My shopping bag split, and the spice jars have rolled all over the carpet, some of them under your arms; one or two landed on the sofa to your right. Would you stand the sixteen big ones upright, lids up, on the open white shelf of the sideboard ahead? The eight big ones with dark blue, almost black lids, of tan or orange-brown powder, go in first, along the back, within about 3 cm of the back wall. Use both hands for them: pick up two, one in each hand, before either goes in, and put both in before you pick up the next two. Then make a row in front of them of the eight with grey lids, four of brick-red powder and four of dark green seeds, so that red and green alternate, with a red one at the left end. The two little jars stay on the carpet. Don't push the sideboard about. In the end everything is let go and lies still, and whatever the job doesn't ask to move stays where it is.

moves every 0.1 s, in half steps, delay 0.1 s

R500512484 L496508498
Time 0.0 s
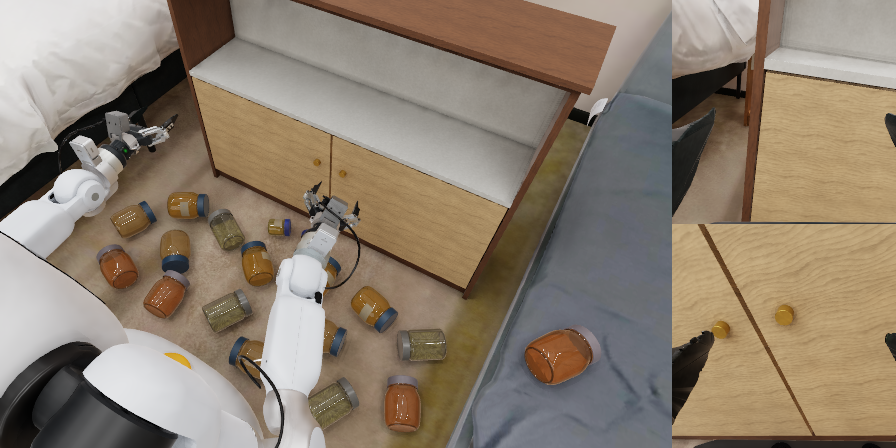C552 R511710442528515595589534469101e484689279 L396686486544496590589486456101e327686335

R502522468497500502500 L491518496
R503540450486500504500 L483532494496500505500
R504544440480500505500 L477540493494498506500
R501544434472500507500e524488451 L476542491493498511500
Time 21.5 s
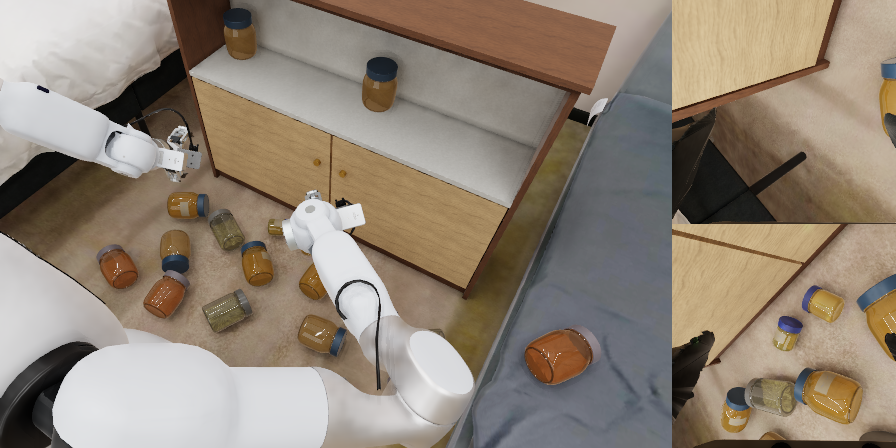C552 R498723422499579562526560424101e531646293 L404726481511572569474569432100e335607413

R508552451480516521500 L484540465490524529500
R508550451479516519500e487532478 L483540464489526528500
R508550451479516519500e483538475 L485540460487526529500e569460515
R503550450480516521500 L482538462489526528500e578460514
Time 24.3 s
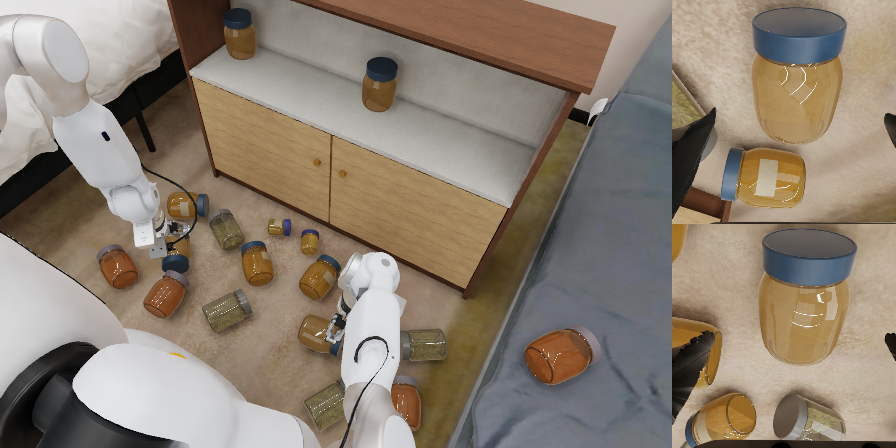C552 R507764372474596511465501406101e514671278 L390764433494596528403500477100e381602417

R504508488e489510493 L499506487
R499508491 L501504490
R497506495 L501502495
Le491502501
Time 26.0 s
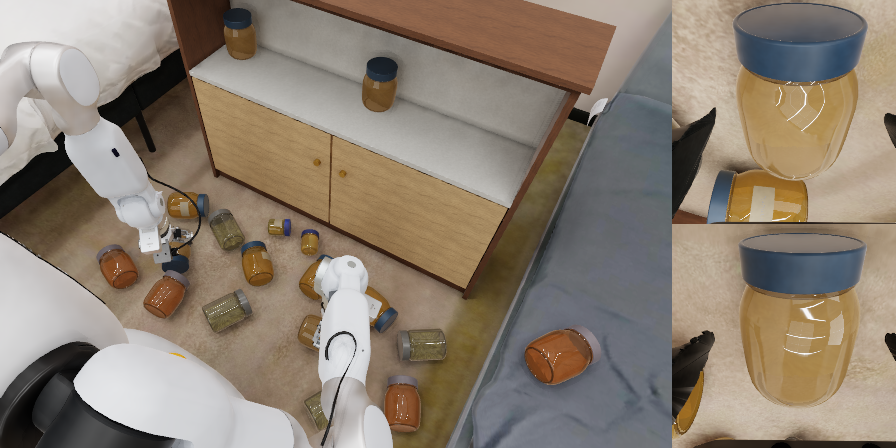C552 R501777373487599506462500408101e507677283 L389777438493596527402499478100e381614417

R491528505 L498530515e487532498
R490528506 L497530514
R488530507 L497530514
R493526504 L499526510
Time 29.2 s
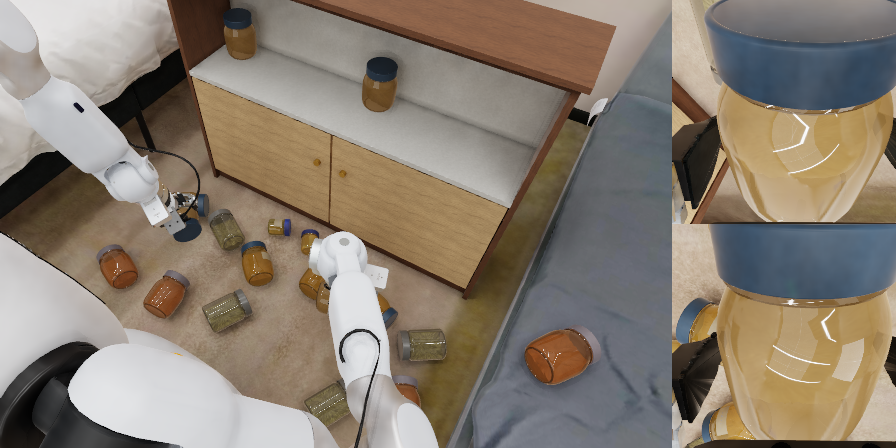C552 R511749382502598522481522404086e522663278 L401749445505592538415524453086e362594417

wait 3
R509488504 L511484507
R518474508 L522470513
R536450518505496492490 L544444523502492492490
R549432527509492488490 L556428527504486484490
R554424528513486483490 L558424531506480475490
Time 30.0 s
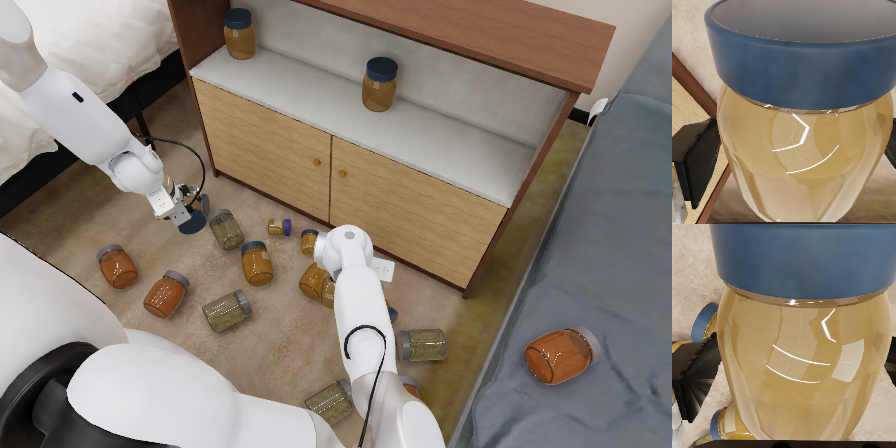C552 R516742385504597524484524404086e524660278 L407739449507592539419528449086e360590416

R559422528516484476490e533454485 L553428527507476473490e463472489
R557424525517482474490e531454482 L549434520506476471490e464480491
R555426523516480472490 L549436520505478469490
R554428524516482472490 L547438521502476468490
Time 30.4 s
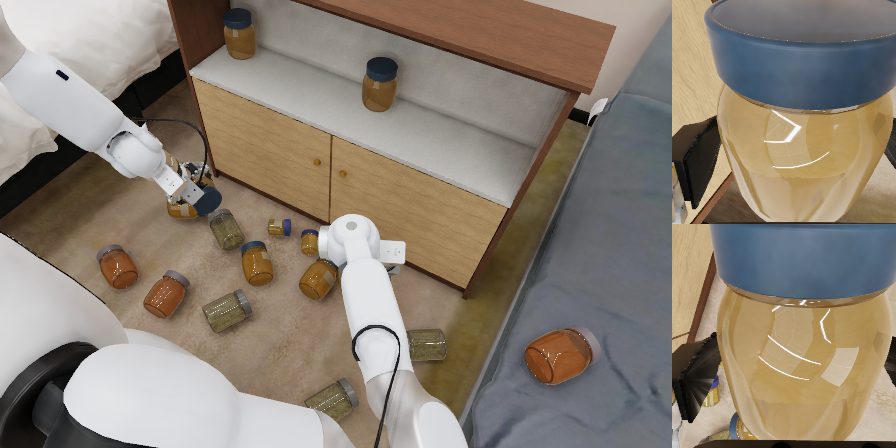C552 R527726391517591537502537407086e529653275 L417726454518587546437546438086e352586415

R550430521514482473490 L547438521502476468490
R550430521513482471490 L550436521503476466490e469492491
R552430520512484470490 L549436520501476467490e476490491
R550430521512484470490 L548436518500480469490
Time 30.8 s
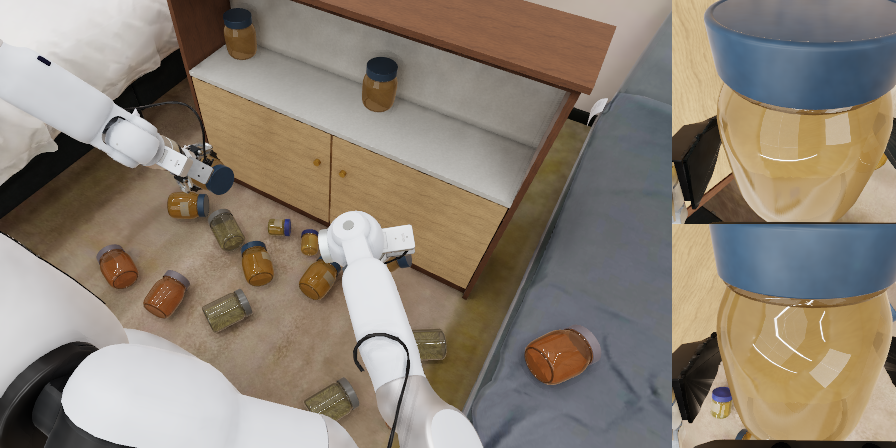C552 R537712395529583548522543412086e532647272 L426714459528581551461558429086e343586413

R550430521512484470490 L551436519501480467490
R550430521509486469490 L551436519499480463490
R550430521508486467490 L550440514496482465490e483498494
R549428524508486467490 L549440515496482465490e491494496
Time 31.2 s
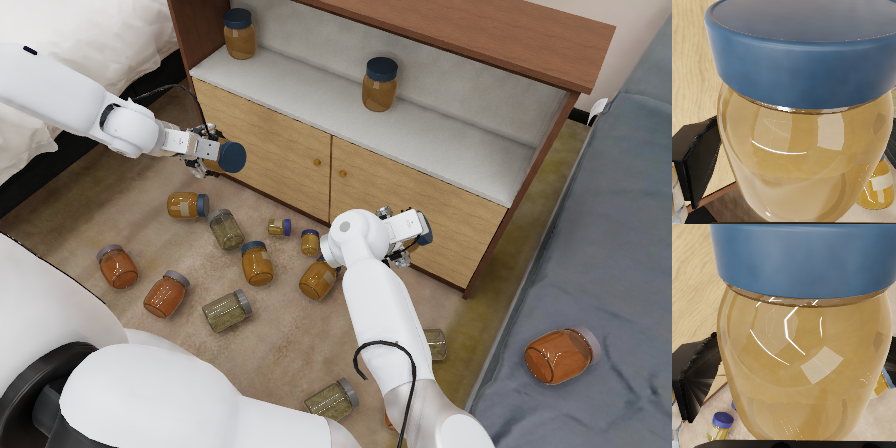C552 R546698401541571558541542419086e535642269 L435702462539574555488563423086e338588412

R550430521508488467490 L552434518497482464490
R550428521508490467490 L551434516496482465490
R548430522508490467490 L552436513495484464490
R549430524507490465490 L552436513494486462490
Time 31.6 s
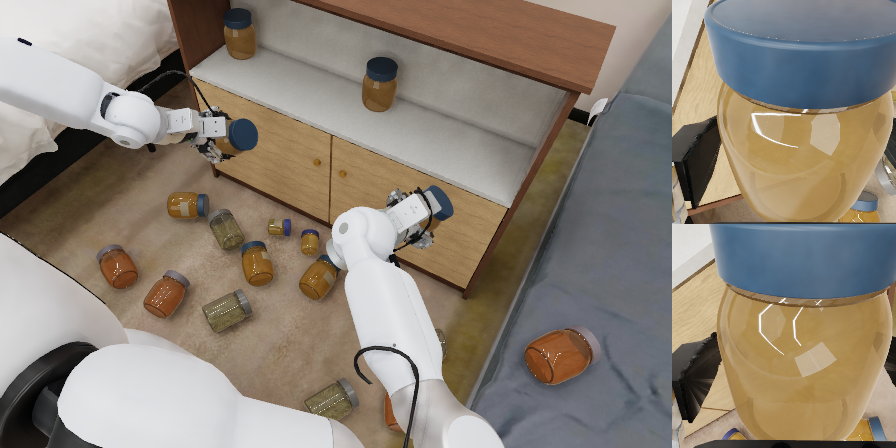C552 R556684405550556566557535426086e536638268 L445689466549565559513561422086e335589411

R552430520507492465490 L549438512492484463490
R551432519507494468490e502496499 L550436514492484463490
R548436518505494469490e501500502 L554434512492486463490
R545448520504496472490 L552436513492488463490
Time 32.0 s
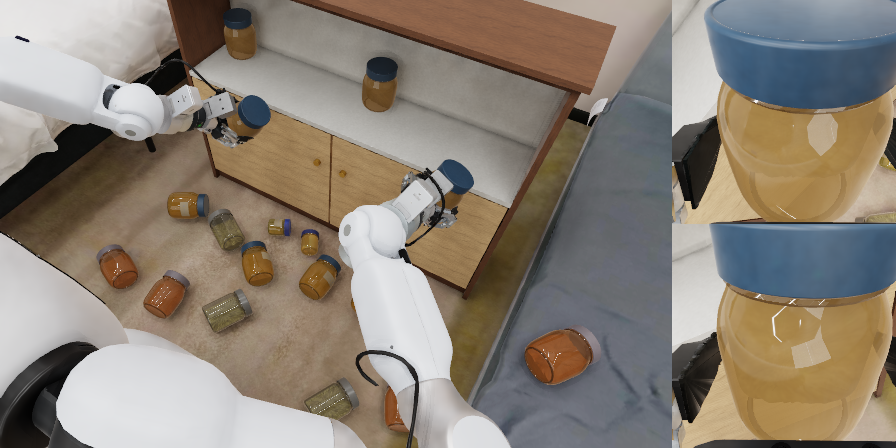C552 R565670410558540571569523431086e537636268 L455677468557555561537549421086e334592411

R543458521502498473490 L551436511492490463490
R546466533504498472490 L547440512491490466490
R546474542504498472490 L546444510490490468490
R547488544502500476490 L553458519489492467490
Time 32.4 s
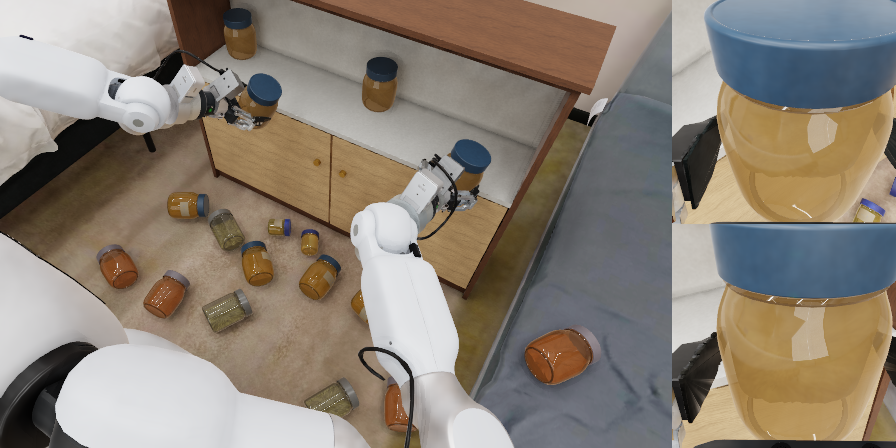C552 R574663416563526573574510433086e537637272 L464666471564545562553532422086e335596412

R547492547503500477490 L560468527488494465490e524538513
R546496550503500482490 L558484538488492468490e533546516
R546502550502500485490 L558492542488492468490
R545500552501502490490 L561500543491496473490
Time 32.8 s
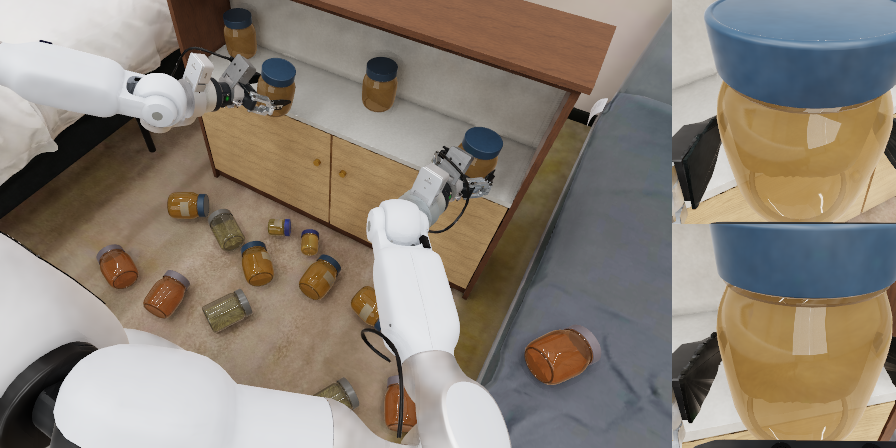C552 R582662425565516574575500434086e536640280 L476662477571534562562512423086e341602415

R545502552501502495490 L557504545492498479490
R543498553 L556504548495498484490
R544500551 L555502549497496488490e553538510
R545498552 L556502548498498492490e556536508
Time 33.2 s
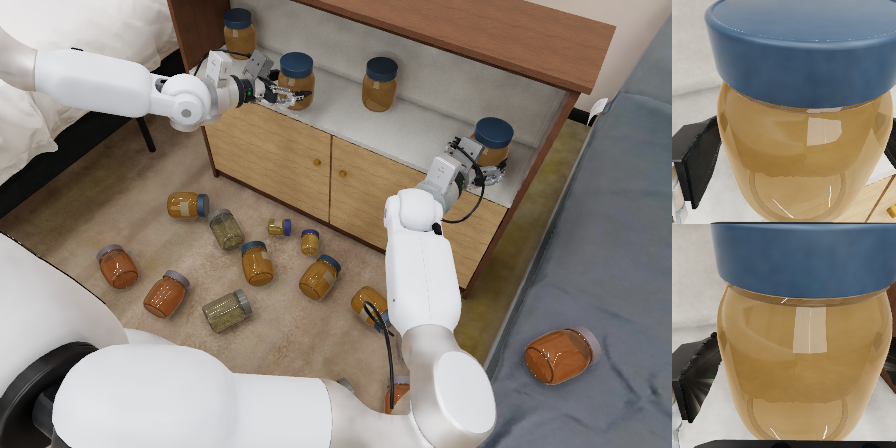C552 R591664435566515574575499434086e534641290 L487663486573529562564501423086e351608417

R543496553 L558504547
R543498553 L556502551
R545498552 L557500550
R539496546 L557500550
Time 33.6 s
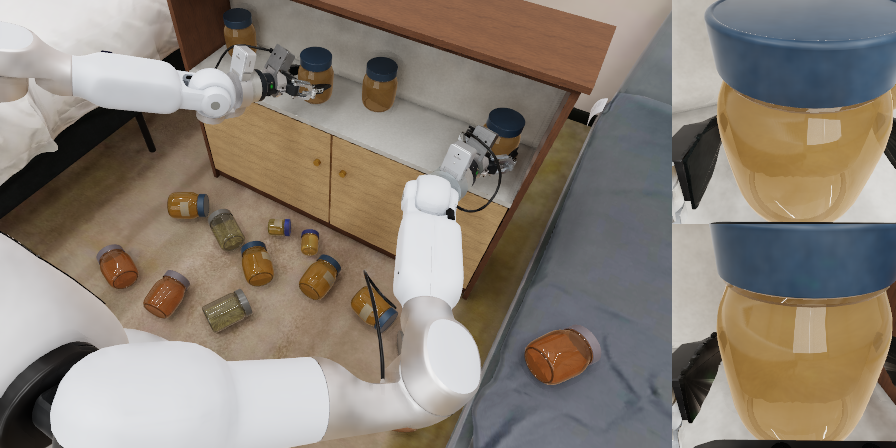C552 R600665444566515574575499434086e532642301 L499665496574529561564500423086e363613418

R531494540e478504553 L554500547
R517494525e484506533 L532500530e542522496
R510498517 L527500526e536522495
R511500514 L533500527
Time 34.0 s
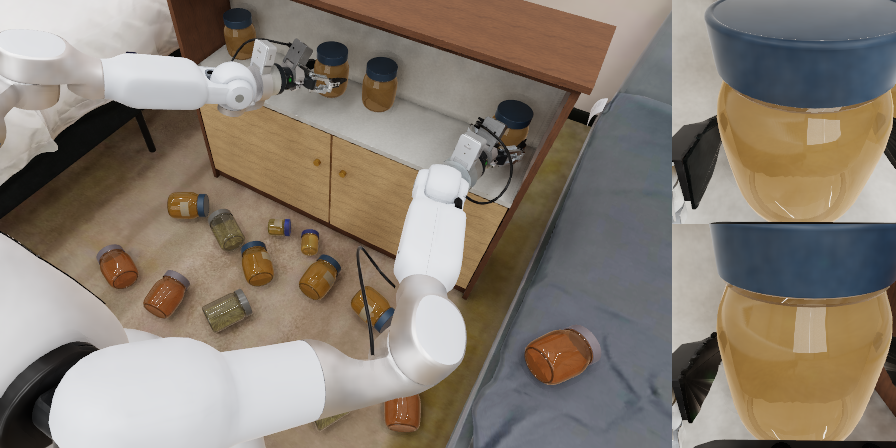C552 R605666450566515574575499433086e529642308 L506666503573529561564500423086e374616417

R509496511 L527496521
R508496509 L518496515
R510498513 L515502514
R510504513 L516506511
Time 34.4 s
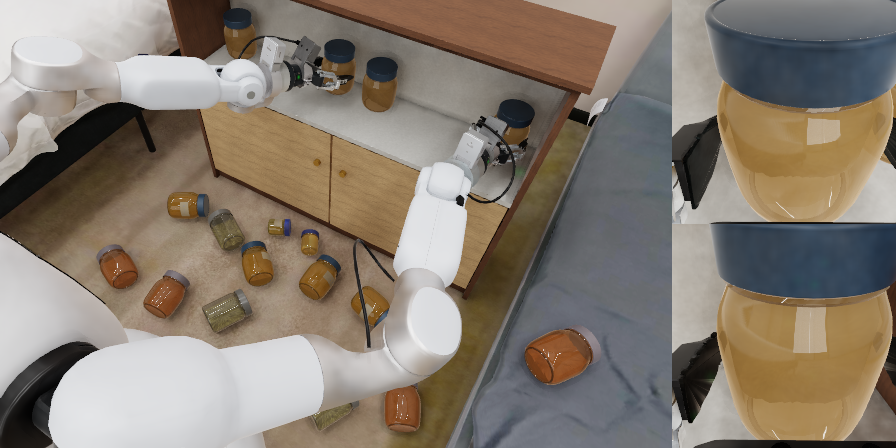C552 R606666452566515574575499433086e527642311 L510667506573529562564500423086e380619416

R507506512 L515508510
R502502508 L509502507
R503502505 L505502504
R504504507 L507504503
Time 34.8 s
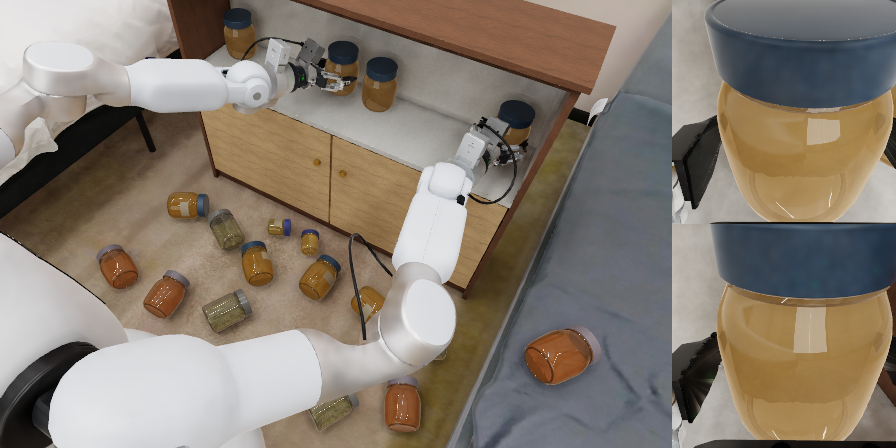C552 R607668453566515574575499433086e526642314 L512669507573529562564500423086e384620415

R505506504 L508506502
R501506506 L508506502
R500506504 L505506501
R502506503 L504504502
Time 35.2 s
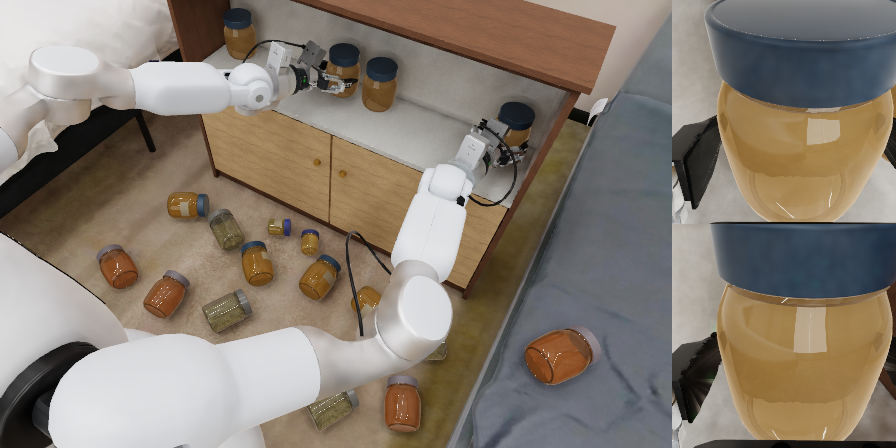C552 R608670454566515574574499433086e525642316 L513671508573529562564500423086e385621415

R501502502 L504500500
L504496500
L503496498
L503496498
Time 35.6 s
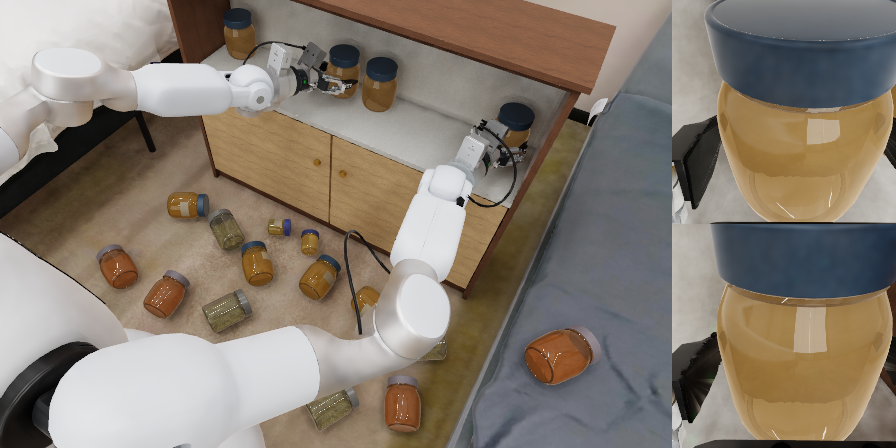C552 R608670454566514574575499433086e525642316 L513672508573529562564500423086e386622415

L503496498
L503498498
hold
hold
hold
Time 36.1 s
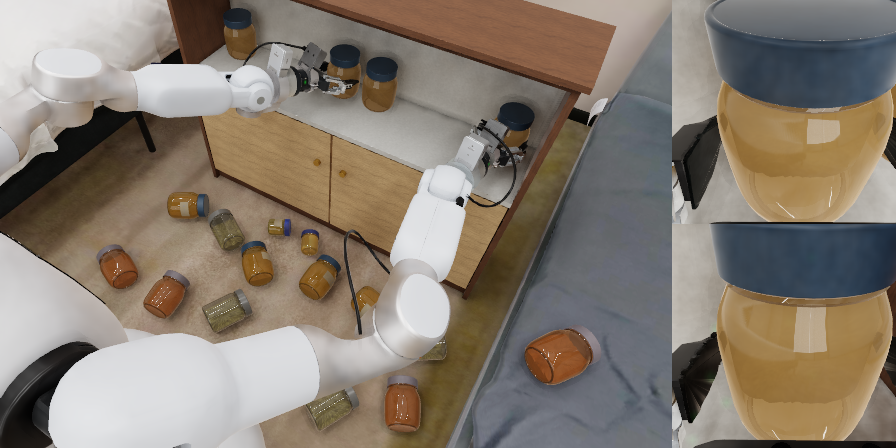C552 R608670454566514574574499433086e525642316 L513671508574528562564500423086e386622415

hold
R500500500500500500514 L500498500500500500514
R500500500500500500510 L500500500500500500510
R500502500500500500508 L498500501500500500508
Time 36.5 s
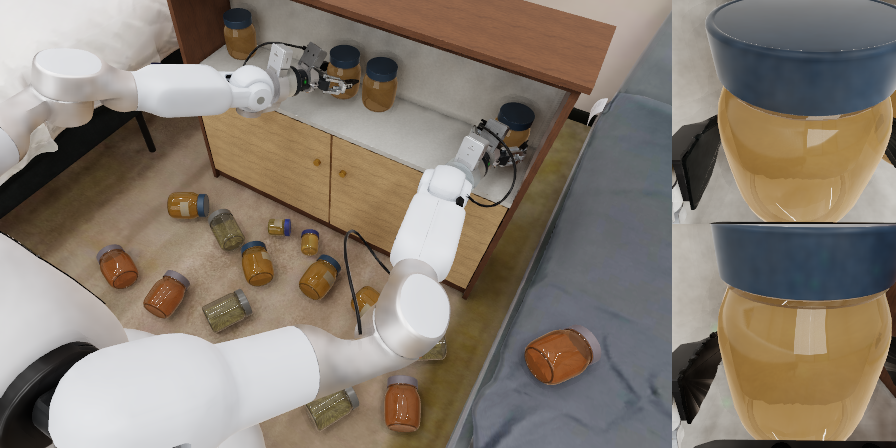C552 R608669454566513574574499433094e525642316 L514670508574527562564500423093e386622415

R500504500 L497508499
R500506500 L497508499
R499504498 L497508499
L497506499
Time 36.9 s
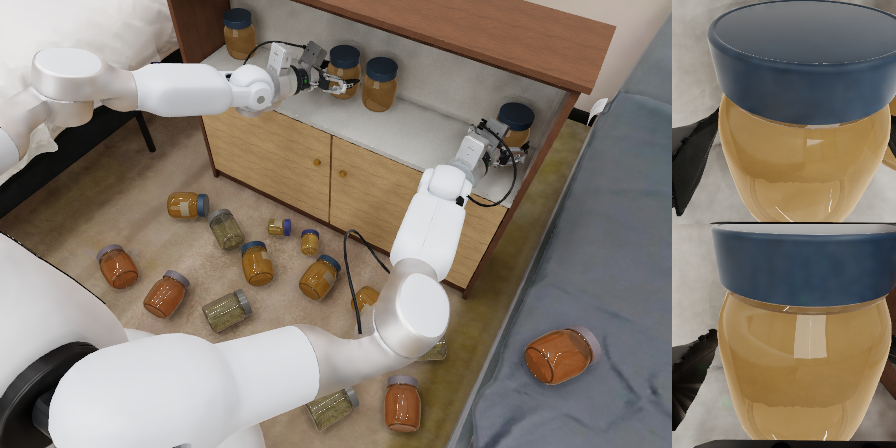C552 R608669454566513574574499433095e525643315 L514671508574527562564500423095e385622415

R486500485 L484500489
R477500469 L471494475
R464498456 L460486464
R458496446 L455480455
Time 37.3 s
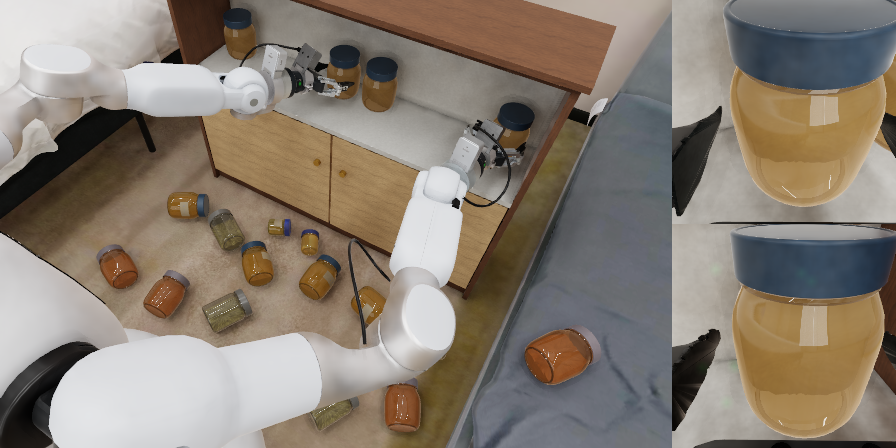C552 R603668450567513573574499433095e528643309 L508670504573528562565500424095e377620416

R454496442 L450482451
R454496442 L451482450
R454498442 L451482450495500496500e423500499
R454496442 L451482450490498492500e424508497
